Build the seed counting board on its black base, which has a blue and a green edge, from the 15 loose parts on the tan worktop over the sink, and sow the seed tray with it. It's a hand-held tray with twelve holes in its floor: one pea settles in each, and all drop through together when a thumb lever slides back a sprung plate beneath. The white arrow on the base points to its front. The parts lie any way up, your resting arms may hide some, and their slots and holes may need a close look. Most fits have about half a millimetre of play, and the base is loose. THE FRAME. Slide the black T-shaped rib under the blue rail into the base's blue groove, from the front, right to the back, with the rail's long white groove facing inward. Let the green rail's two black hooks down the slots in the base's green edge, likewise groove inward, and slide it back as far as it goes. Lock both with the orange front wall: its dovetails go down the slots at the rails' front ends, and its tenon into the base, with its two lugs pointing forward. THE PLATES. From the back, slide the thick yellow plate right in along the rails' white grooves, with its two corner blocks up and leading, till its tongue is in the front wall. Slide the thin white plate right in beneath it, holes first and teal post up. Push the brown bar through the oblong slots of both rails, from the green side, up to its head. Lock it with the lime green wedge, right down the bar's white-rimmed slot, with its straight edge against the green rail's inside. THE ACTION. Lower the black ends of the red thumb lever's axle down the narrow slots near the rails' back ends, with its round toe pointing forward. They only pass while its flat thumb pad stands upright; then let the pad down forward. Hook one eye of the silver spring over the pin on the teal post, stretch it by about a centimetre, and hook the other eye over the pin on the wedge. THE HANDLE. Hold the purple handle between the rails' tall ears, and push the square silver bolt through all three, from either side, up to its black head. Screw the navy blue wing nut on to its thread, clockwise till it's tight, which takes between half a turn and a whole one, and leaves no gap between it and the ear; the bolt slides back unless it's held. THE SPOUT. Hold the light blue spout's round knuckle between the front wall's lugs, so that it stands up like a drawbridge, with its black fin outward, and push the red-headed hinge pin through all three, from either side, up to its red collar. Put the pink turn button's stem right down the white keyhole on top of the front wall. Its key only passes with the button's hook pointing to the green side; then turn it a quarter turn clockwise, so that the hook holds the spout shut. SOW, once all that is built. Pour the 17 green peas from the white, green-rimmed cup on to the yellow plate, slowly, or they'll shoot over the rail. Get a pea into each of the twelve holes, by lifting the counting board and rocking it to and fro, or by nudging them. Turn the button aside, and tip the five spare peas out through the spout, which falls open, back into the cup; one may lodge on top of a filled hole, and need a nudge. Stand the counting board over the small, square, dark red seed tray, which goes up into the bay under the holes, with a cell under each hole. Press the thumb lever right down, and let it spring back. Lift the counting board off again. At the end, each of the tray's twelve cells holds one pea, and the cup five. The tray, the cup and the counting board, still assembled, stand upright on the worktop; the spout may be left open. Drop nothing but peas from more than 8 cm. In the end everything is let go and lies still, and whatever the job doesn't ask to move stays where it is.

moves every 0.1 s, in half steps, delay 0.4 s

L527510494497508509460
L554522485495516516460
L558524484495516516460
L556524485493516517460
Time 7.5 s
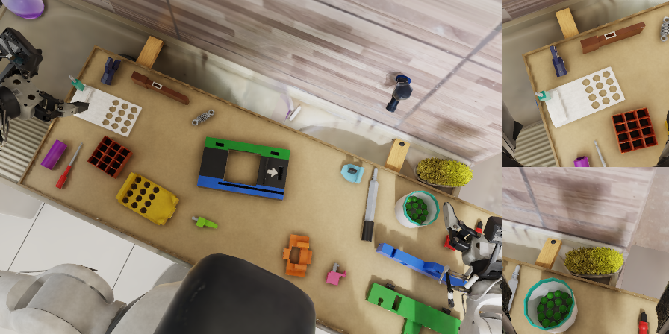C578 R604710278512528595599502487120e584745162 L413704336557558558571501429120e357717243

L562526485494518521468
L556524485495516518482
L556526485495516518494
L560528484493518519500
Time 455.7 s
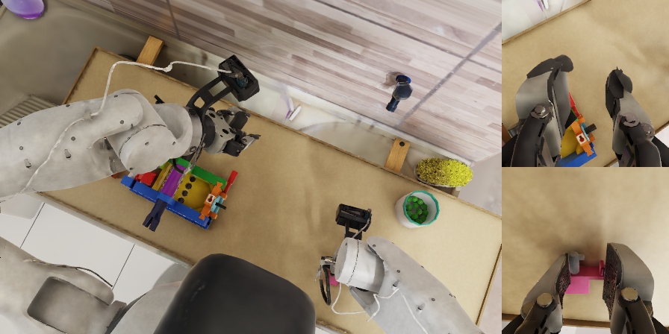C578 R547758247500600501597500475027e582645197 L499698308562576521558475422025e385644267

hold
R500488500 L525488486
R500474500 L551478474
R501470504 L552480473
R495464518505508509490 L555502483
R489458531505516517490 L564518491
R491464532505516517490 L552524492
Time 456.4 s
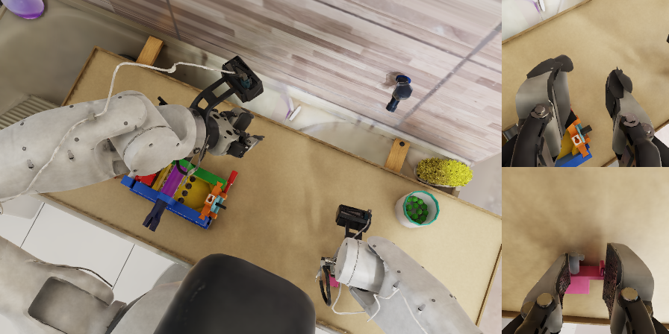C578 R547757246500600500597500475027e581644196 L502696306562576521558474423025e387643268

R488466535506518519490 L525514494
R485466538506524525490 L506504498
R484464545506526527490
R484468543504526528490e518516490
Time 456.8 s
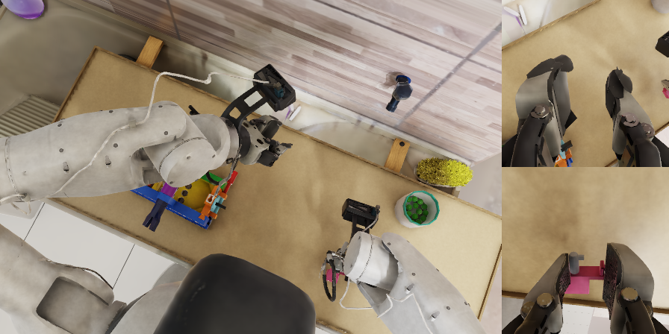C578 R546750249492600501594508468027e582644191 L514696303562575521557475422025e397638269

R484468543504524528490
R486470542504526528490
R486472544506526527490
R486472542506526527490
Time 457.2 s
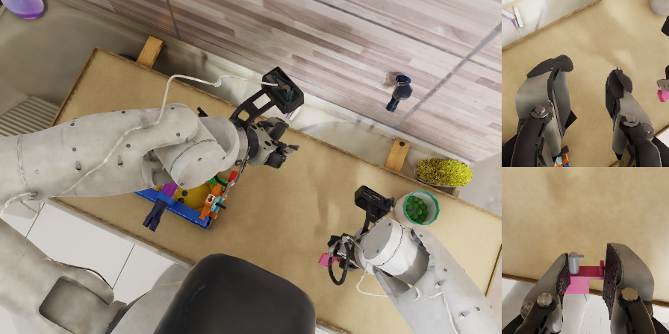C578 R542743257475597507585525453027e586647188 L516697302562576521557475422025e400637270

R484470543504526528490
R484470543504524528490
R484472543506524527490
R485472540504526528490
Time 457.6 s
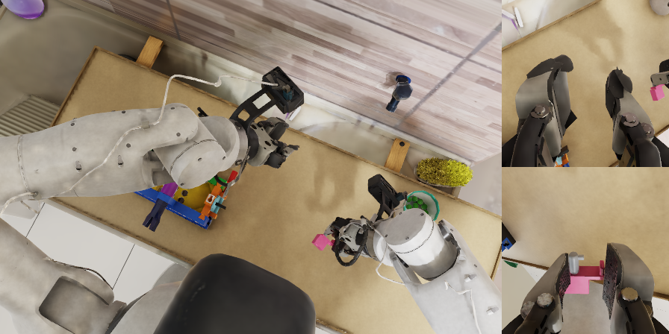C578 R539737265458589516567543440027e590651187 L516697302562576521558475422025e400637270

R485472540504526528490
R486472542506524527490
R485474540504524528490
R485474540504526528490
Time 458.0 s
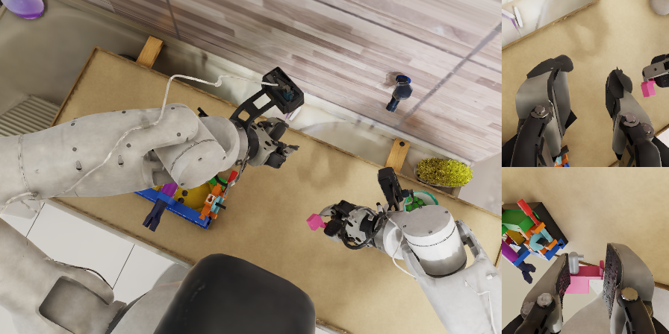C578 R535731274445578528545556431027e594656186 L516697302562576521558475422025e400637270

R485474540504526526490
R482474537504524526490
R482474537504524528490
R482476537504524528490
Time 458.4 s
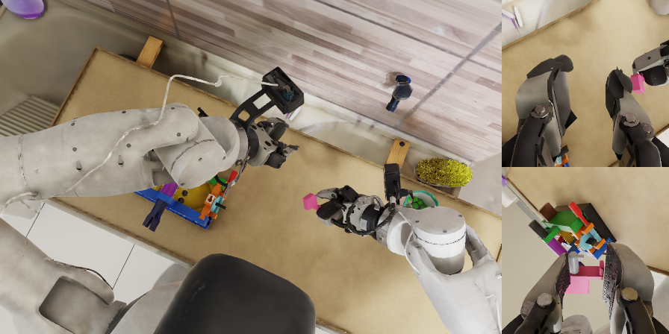C578 R532725282436565542518565427027e596660186 L516697302562576521558475422025e400637270

R482478537504524528490
R481476535504522526490
R489488518500512515490
R490488516502510514490
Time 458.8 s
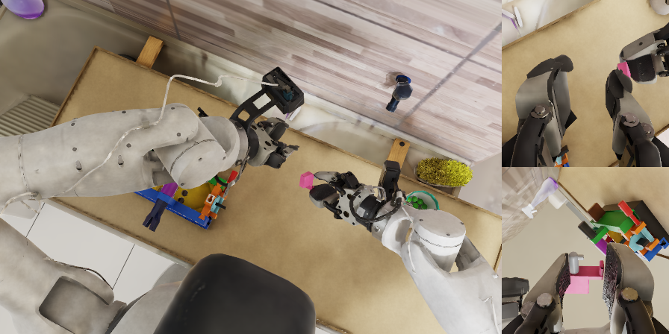C578 R529720291434550556490569428027e598663186 L516697302562576521558475422025e400637270

R489484524503516518490
R488488521501514516490
R488494510500506508490
R492494509500506506490
